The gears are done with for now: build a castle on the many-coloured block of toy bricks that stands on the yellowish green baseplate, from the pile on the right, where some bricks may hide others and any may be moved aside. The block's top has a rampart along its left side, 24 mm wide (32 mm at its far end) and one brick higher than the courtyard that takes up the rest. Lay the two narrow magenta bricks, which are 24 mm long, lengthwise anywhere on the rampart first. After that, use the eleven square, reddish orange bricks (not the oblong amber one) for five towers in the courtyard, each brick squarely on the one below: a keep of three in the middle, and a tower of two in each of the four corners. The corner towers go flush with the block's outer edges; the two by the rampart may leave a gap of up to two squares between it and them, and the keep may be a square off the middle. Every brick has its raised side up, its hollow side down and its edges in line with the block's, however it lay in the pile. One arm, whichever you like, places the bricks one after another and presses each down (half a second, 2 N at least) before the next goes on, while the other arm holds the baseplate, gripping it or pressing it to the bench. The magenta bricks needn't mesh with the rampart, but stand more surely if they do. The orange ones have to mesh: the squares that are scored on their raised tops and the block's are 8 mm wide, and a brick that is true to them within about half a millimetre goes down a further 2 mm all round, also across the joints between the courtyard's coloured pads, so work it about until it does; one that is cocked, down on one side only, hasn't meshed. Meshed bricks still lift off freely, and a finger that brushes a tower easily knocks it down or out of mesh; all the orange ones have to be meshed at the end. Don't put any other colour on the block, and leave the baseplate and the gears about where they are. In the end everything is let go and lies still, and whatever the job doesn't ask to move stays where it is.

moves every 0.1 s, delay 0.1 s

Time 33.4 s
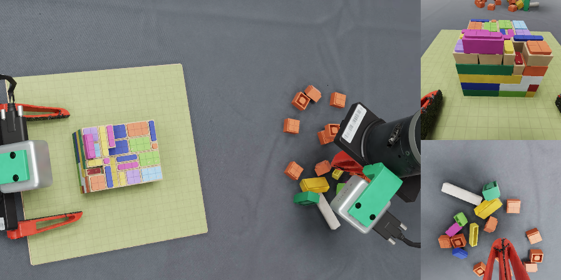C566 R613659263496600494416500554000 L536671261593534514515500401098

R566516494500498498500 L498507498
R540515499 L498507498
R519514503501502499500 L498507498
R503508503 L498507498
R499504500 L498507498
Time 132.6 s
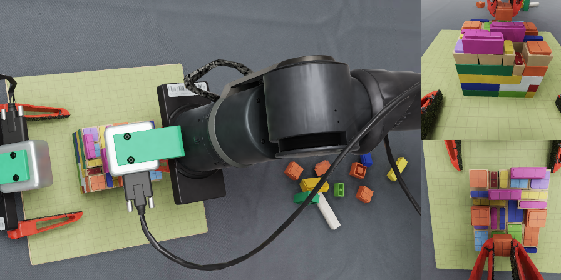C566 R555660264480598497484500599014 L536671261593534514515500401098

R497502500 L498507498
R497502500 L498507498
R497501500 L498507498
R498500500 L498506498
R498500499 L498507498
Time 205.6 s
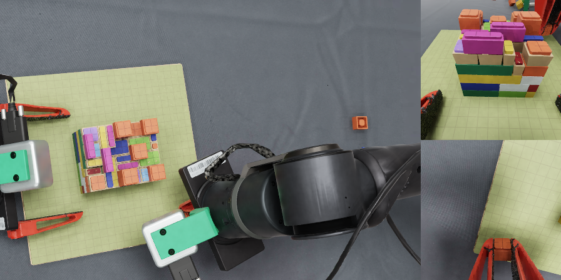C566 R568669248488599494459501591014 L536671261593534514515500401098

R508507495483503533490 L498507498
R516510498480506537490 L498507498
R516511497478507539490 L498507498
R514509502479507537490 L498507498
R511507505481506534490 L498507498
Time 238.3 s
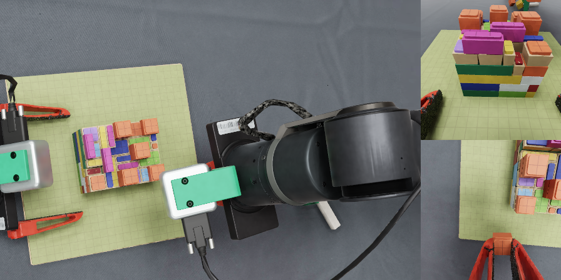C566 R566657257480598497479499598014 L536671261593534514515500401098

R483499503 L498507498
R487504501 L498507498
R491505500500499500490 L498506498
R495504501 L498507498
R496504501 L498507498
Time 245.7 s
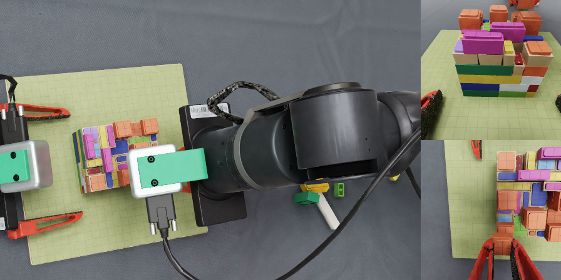C566 R559658259480598496485500599014 L536671261593534514515500401098

L498507498
L498507498
L498507498
L498507498
L498507498
L498506498
L498507498
L498507498
L498507498
L498507498
L498506498
L498507498
R500501500 L498507498
R499501499 L498507498
R499502500 L498507498
R498503501 L498507498
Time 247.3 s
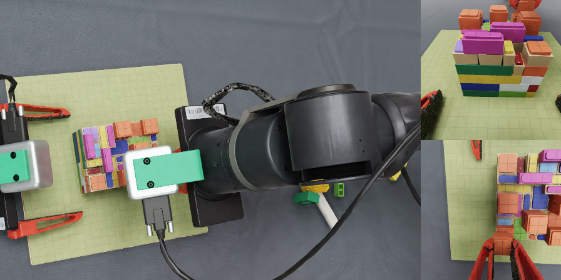C566 R558659259480598497484500599014 L536671261593534514515500401098

R499502501 L498507498
R499501499 L498507498
R499501500 L498507498
L498507498
R498501501 L498507498
R498501501 L498507498
R498501501 L498507498
R498502501 L498507498
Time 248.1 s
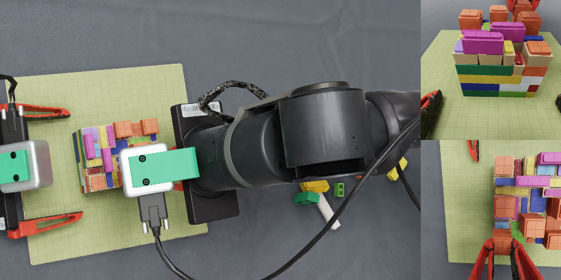C566 R558659259480598497484500599014 L536671261593534514515500401098

R499502501 L498507498
R500503501 L498506498
R501505500 L498507498
R502506499 L498507498
R502506499 L498506498
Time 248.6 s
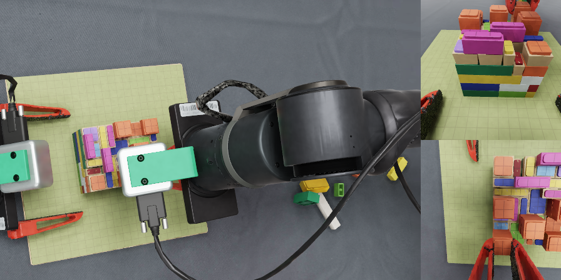C566 R558660260480598497483500599014 L536671261593534514515500401098

R502506499 L498506498
R502506499 L498507498
R502506499 L498507498
R501505499 L498507498
R501505499 L498507498
R501505499 L498506498
R502506499 L498507498
R502506499 L498507498
R501505499 L498507498
R501505499 L498507498
R501505499 L498507498
R502505499 L498507498
R501501499 L498506498
R500497499 L498506498
R500498499500500500517 L498507498
R501498500500500501517 L498506498
R501499500500501501513 L498506498
L498507498
L498507498
L498507498
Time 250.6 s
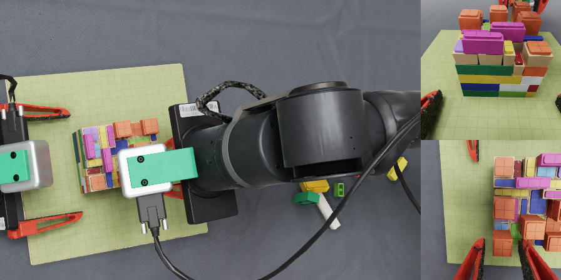C566 R558660259480598497483500599030 L536671261593534514515500401098

L498507498
R500497502 L498507498
R500495503 L498507498
R500491503501500499500 L498507498
R501487504 L498506498
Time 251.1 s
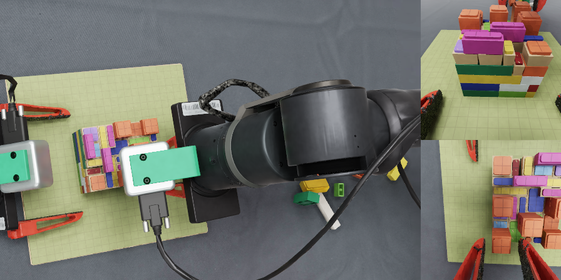C566 R558659260480598497483499599030 L536671261593534514515500401098

R510486501501498499500 L498507498
R519486498 L498507498
R541494496500491495500 L498507498
R557501496501483491500 L498507498
R569508495504474486500 L498507498
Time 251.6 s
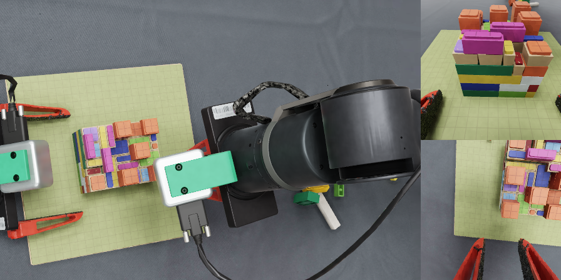C566 R567654259484599497472499596030 L536671261593534514515500401098

R573512492506465483500 L498506498
R571515489509464487500 L498507498
R570515488511465492500 L498507498
R575514490513467491500 L498507498
R578513492514470488500 L498507498
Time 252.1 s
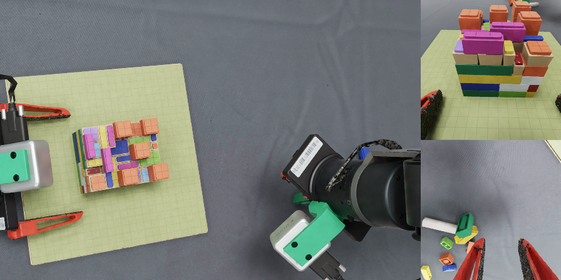C566 R600658258502599514418494556030 L536671261593534514515500401098

R568514495509481489500 L498507498
R557515498505492492500 L498507498
R533512506503497496500 L498507498
R516510510502500498500 L498507498
R505506507 L498506498
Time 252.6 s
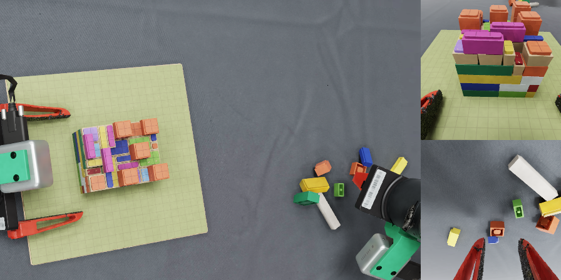C566 R624664259509595529405499532030 L536671261593534514515500401098

R501503502 L498507498
L498507498
L498507498
L498507498
L498507498
L498507498
L498507498
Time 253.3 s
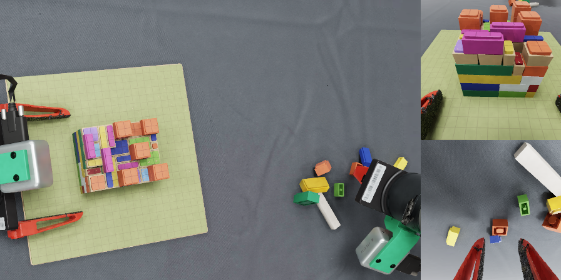C566 R625665260510595530405500532030 L536671261593534514515500401098

L498506498
L498507498
L498507498
L498506498
L498507498
R500507499 L498507498
R501515499499501499500 L498506498
R501517499 L498506498
R500514502 L498507498
R500509503 L498507498
R501505503 L498506498
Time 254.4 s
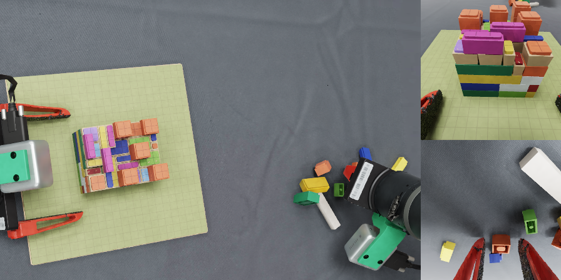C566 R626671261511595529405501533030 L536671261593534514515500401098

R500503503 L498507498
R500503502 L498507498
R500502501501500501500 L498507498
R500500501 L498507498
R501500500500500500470 L498507498
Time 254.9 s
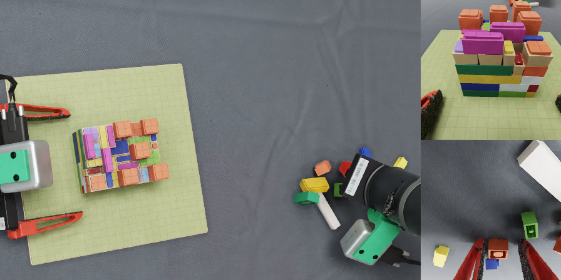C566 R625672262510595530405500532030 L536671261593534514515500401098

R501499500500500500470 L498507498
R502500500500500500484 L498507498
R501500500500500500487 L498507498
R501500500500500500487 L498506498
R501499500500500500487 L498507498
R502497501 L498507498
R503495502500501499490 L498507498
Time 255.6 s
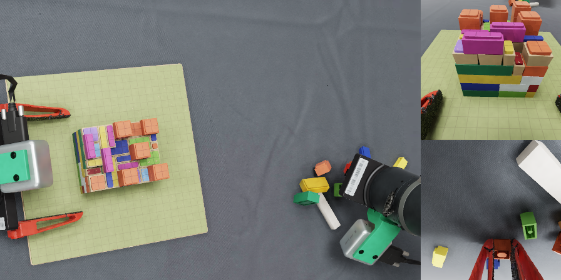C566 R625672262509595530405499532014 L536671261593534514515500401098

R502494500 L498507498
R500493498 L498507498
R499496498 L498506498
R500498499 L498507498
L498507498
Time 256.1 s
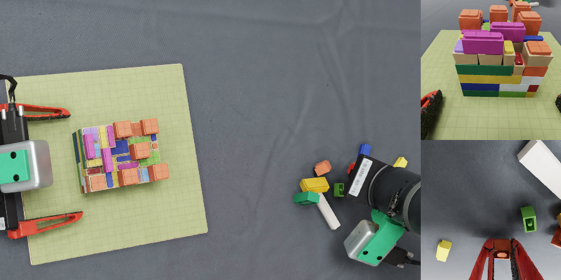C566 R625671262510595530405500532014 L536671261593534514515500401098

L498507498
L498507498
L498506498
L498507498
L498507498
L498506498
L498507498
L498507498
L498507498
L498506498
R499489505501500500490 L498507498
R497478509503500500490 L498507498
R481471508498504503490 L498507498
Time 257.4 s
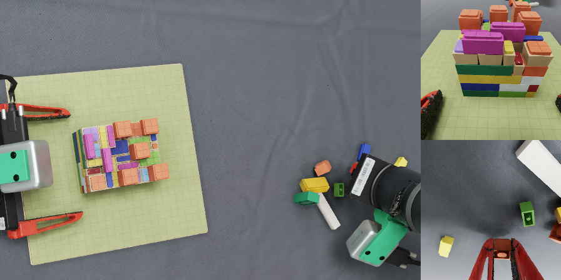C566 R625668263510595530405500533014 L536671261593534514515500401098

R465471502492508505490 L498507498
R447479498480512513490 L498506498
R438489490469516519490 L498507498
R444498489466521523490 L498507498
R448505484465522526490 L498507498
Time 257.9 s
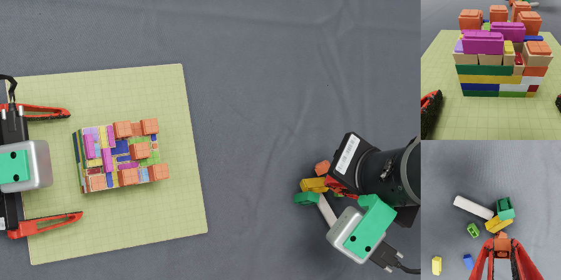C566 R606659256494599491417500555014 L536671261593534514515500401098

R455511481466524528490 L498507498
R458514480467525529490 L498507498
R456516482472524530490 L498507498
R454518486476524531490 L498506498
R459519492484518523490 L498506498
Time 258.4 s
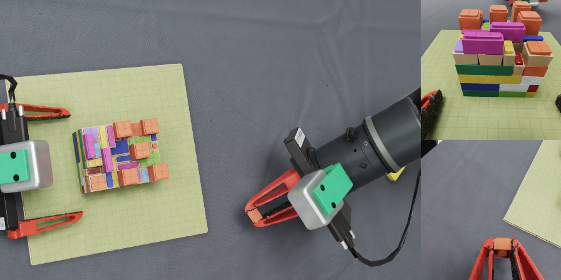C566 R582662248435563457446502584014 L536671261593534514515500401098

R464521497491512515490 L498507498
R473515501497505509490 L498507498
R483513502500502504490 L498506498
R491511503 L498507498
R495509502 L498507498
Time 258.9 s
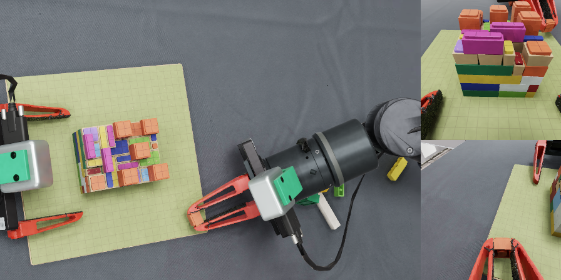C566 R569669248418544462459502591014 L536671261593534514515500401098

R497507501 L498506498
R498505501 L498507498
R498504500501500500490 L498507498
R498503500 L498506498
R498503499501499500520 L498507498
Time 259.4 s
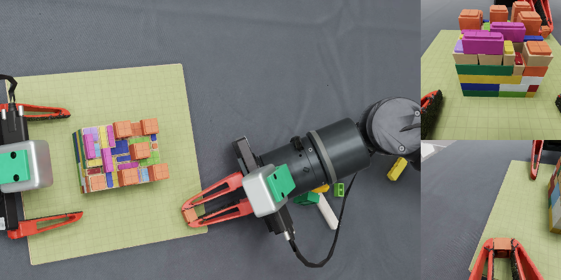C566 R569671248418544463459502591014 L536671261593534514515500401098

R499502500501499500520 L498507498
R498502500501500500515 L498506498
R499502501 L498507498
L498507498
L498506498
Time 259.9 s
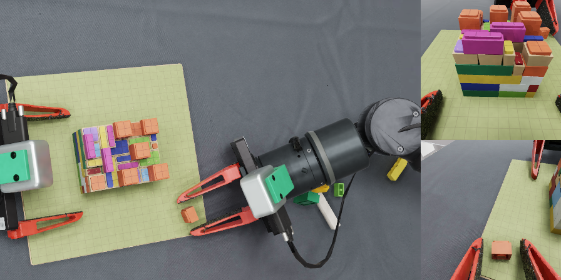C566 R568671248418544463459501591033 L536671261593534514515500401098

L498506498
R500494507505500494508 L498507498
R501487515509500487508 L498507498
R501483513516500474500 L498507498
R502486509520500463500 L498507498
R499487500521497460500 L498507498
R496491497520497458500 L498507498
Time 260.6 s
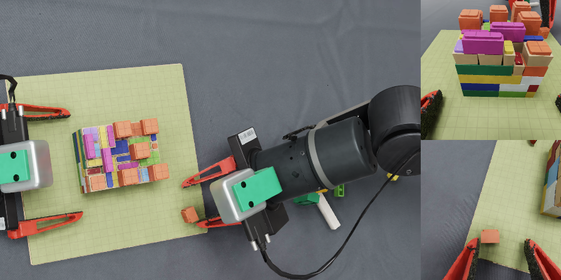C566 R571670252448583478463501593040 L536671261593534514515500401098

R489492492516496466500 L498507498
R485493490511495474500 L498507498
R489500492506497486500 L498507498
R490505494502497496500 L498507498
R498505496 L498507498
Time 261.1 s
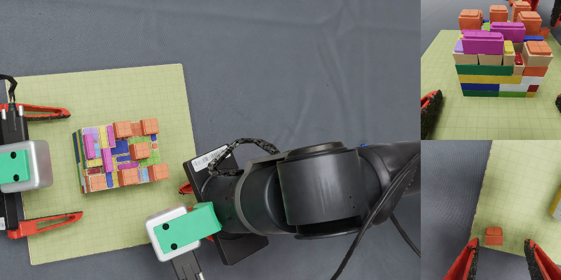C566 R569668250493600498459499591040 L536671261593534514515500401098

R501502499 L498507498
L498507498
L498507498
L498507498
L498507498
L498507498
L498507498
L498507498
L498507498
L498506498
L498506498
L498507498
R501503498499500501489 L498507498
R501507496499500501489 L498507498
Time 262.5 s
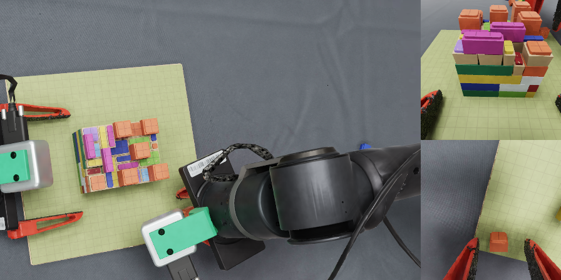C566 R569669249494600497459500591038 L536671261593534514515500401098

R501507497499500500494 L498507498
R500506498 L498507498
R500503500500499501500 L498507498
R500502500 L498507498
R500501500500499501470 L498506498
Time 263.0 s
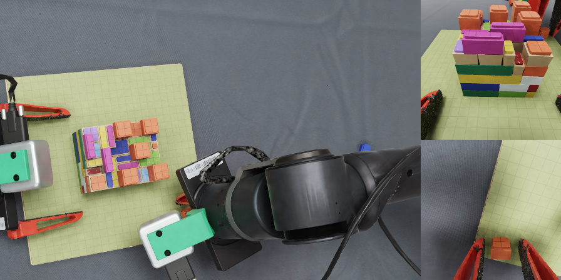C566 R569671249494600497459500591030 L536671261593534514515500401098

R500501500500500500470 L498507498
R500501499500500500484 L498507498
R500501499500500500486 L498507498
R501501499500500500487 L498507498
R500501500500500500487 L498507498
R501498501 L498507498
R502495501500501499490 L498507498
R502493501 L498507498
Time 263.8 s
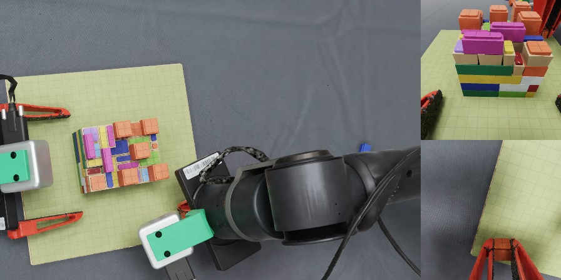C566 R569671249494600497458500591014 L536671261593534514515500401098

R502493499 L498506498
R501493499497500505490 L498507498
R501494500495500511490 L498507498
R504500499489501522490 L498507498
R507505494483502532490 L498507498
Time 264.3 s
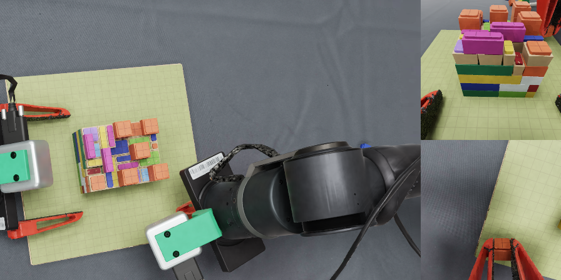C566 R567669247480597490456501590014 L536671261593534514515500401098

R514508498480506536490 L498507498
R517510499478507538490 L498506498
R514508503480507536490 L498507498
R509506506482508534490 L498507498
R505504508488506522490 L498507498
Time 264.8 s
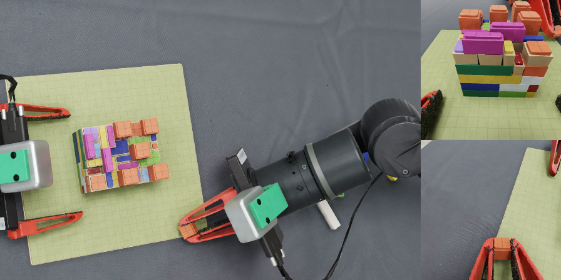C566 R569669245421548462457500590014 L536671261593534514515500401098

R501504507493503511490 L498507498
R497501505498499505490 L498507498
R496500505 L498507498
R496499503 L498507498
R497500503 L498507498
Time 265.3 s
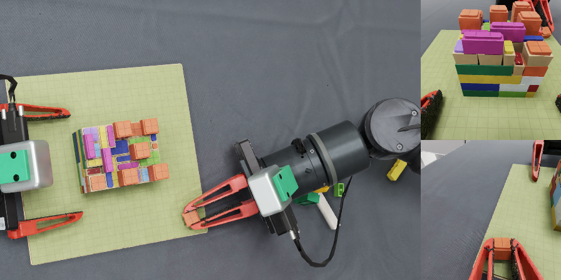C566 R569671248416538462459502591014 L536671261593534514515500401098

R498500502501500501520 L498507498
R499499502501500501520 L498507498
R498499501501500500515 L498507498
R498499502 L498507498
R499498502 L498507498
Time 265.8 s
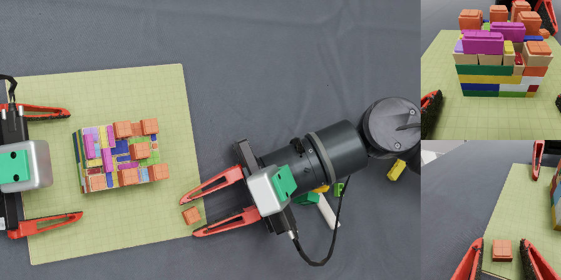C566 R569672248416538462459501591033 L536671261593534514515500401098

R499498501 L498507498
L498507498
R500493507504500495515 L498507498
R500487515508500489515 L498507498
R502484514515499476508 L498507498
R506487511520500464500 L498507498
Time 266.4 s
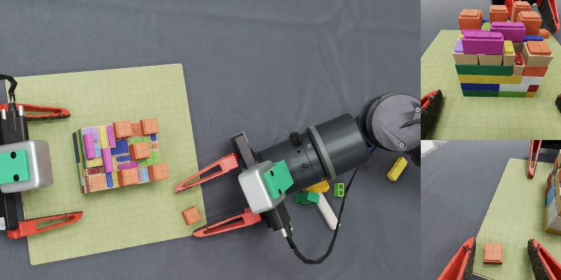C566 R569670250423552464459502591047 L536671261593534514515500401098

R502487503522498462500 L498507498
R499492498521498459500 L498507498
R493494493516496468500 L498507498
R488494490510494478500 L498507498
R493501492505496488500 L498507498
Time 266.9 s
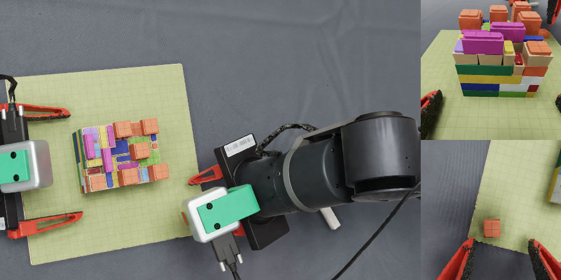C566 R572668251474596489462500592047 L536671261593534514515500401098

R493506495502497497500 L498507498
R497505497 L498507498
R501503498 L498507498
L498506498
L498507498
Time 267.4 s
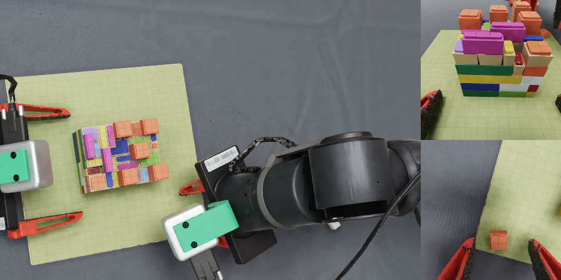C566 R571669249481598492459500591047 L536671261593534514515500401098

L498507498
L498507498
L498507498
L498507498
L498507498
L498507498
L498506498
L498506498
L498507498
R500503498500500499482 L498507498
R499506496499499499482 L498507498
R498506496499499500490 L498507498
R497504498 L498506498
R497502500 L498506498
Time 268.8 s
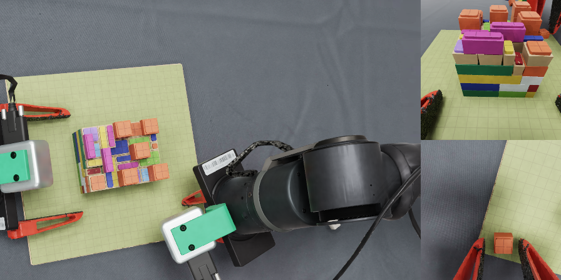C566 R571671248482598491459501591030 L536671261593534514515500401098

R496501501 L498507498
R497501501501500501470 L498507498
R497500500501500501470 L498507498
R499500499500500501485 L498507498
R499500500500500500487 L498507498
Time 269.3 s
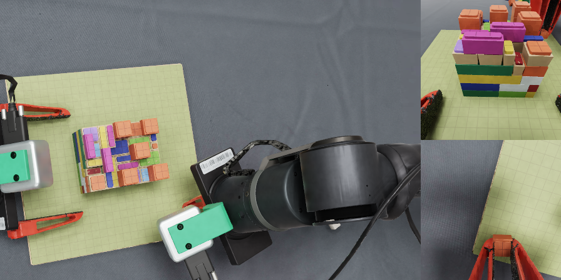C566 R571672249482598492459500591014 L536671261593534514515500401098

R499500499500500500487 L498507498
R499500499500500501487 L498507498
R500497501 L498507498
R502495503 L498507498
R502493501499500500490 L498507498
R502492500 L498507498
R501485506501500499490 L498506498
R500478513503500500490 L498506498
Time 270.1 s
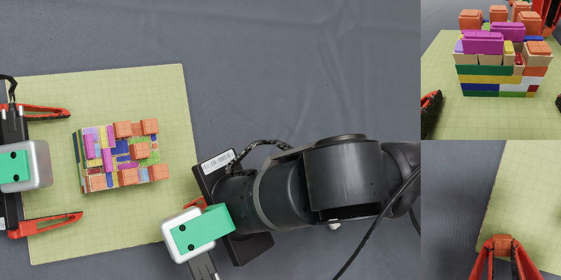C566 R570670249481598491458501591014 L536671261593534514515500401098

R495469525504504500490 L498507498
R491463531503509500490 L498507498
R486464537502514500490 L498507498
R482467540500517501490 L498507498
R480483532499513501490 L498507498
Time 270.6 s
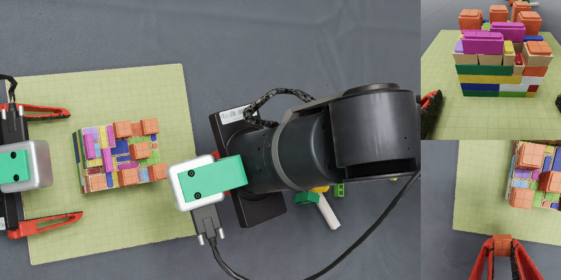C566 R567656260481598496474499596014 L536671261593534514515500401098

R479497525499508501490 L498507498
R480507511498503501490 L498507498
R482509504 L498507498
R486507501 L498507498
R489504501501498501490 L498506498
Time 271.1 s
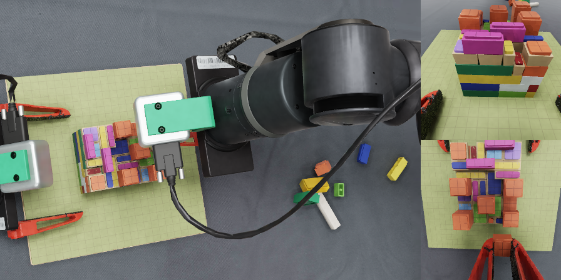C566 R559656270480598496484500599014 L536671261593534514515500401098

R493503502 L498507498
R495503501 L498507498
R496503501 L498507498
R497502501 L498507498
R497501501 L498507498
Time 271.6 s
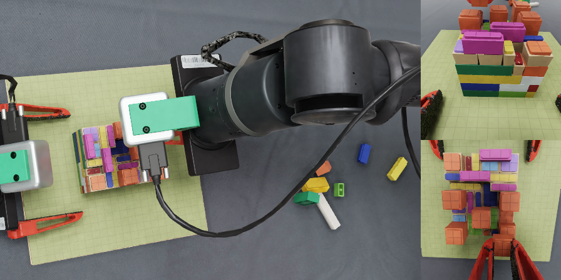C566 R557658270479598497483499599014 L536671261593534514515500401098

R497501501 L498507498
R497500500 L498507498
L498507498
L498507498
L498506498
L498507498
L498507498
L498507498
L498506498
L498507498
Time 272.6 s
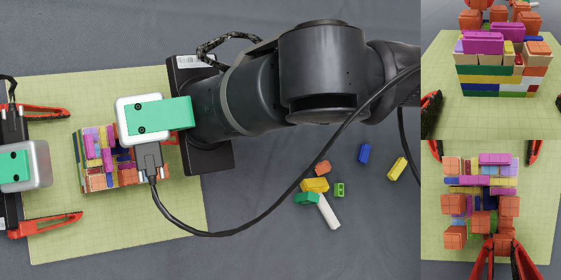C566 R556658270479598497483499599014 L536671261593534514515500401098

L498507498
L498507498
L498507498
L498507498
R500501501 L498507498
R500502502 L498507498
R500503502 L498506498
R499503501 L498507498
R499503500 L498507498
R499502500 L497507498
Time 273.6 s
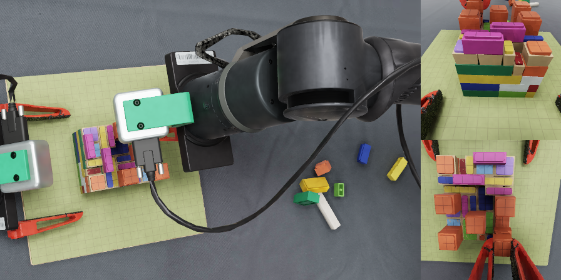C566 R556659271479598497483499599014 L536671261593534514515500401098

L498507498
R499501501 L498507498
R499501502 L498507498
R499501502 L498507498
R499501501 L498507498
R498501502 L498507498
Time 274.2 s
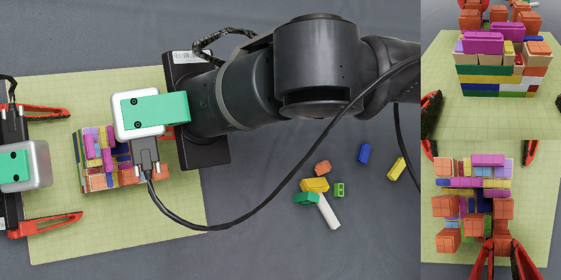C566 R555659271479598497483499598014 L536671261593534514515500401098

R499503502 L498507498
R500504501 L498507498
R501505501 L498506498
R502506501 L498507498
R502506501 L498507498
R502506501 L498507498
R501506500 L498507498
R501506500 L498507498
R501506500 L498507498
R501506500 L498507498
R501506500 L498507498
R502505500 L498507498
R502506500 L498507498
R501506500 L498507498
R500505500 L498507498
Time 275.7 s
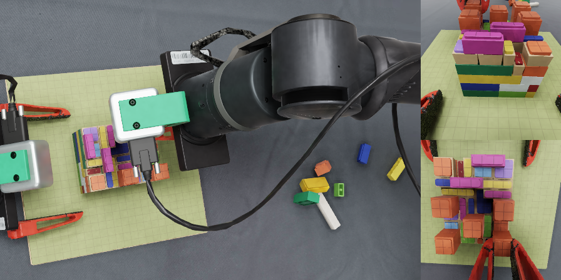C566 R555659271479598497482499598014 L536671261593534514515500401098

R500505500 L498507498
R501505500 L498506498
R501502500 L498507498
R500498499 L498507498
R500499499500501500517 L498506498
R500499500500501500517 L498507498
R501499500499501500513 L498507498
R501498500 L498507498
R501498500 L498507498
R501498500 L498507498
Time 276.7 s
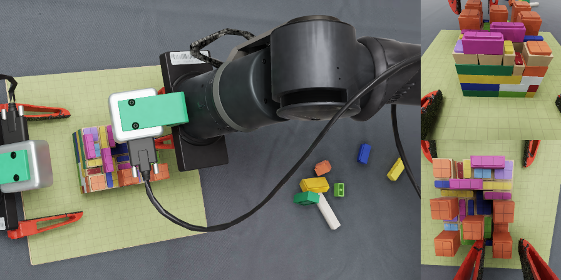C566 R555660271479598497483499598030 L536671261593534514515500401098

R501498500 L498507498
R501496501500500499500 L498507498
R502493503501500499500 L498507498
R501489504 L498507498
R502486503 L498507498
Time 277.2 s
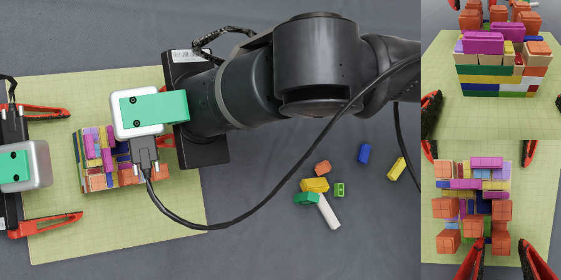C566 R555658272479598497483499599030 L536671261593534514515500401098

R514486499501498500500 L498506498
R527486497501497501500 L498507498
R551495495498491503500 L498507498
R568503494497485504500 L498507498
R582507495496482505500 L498507498
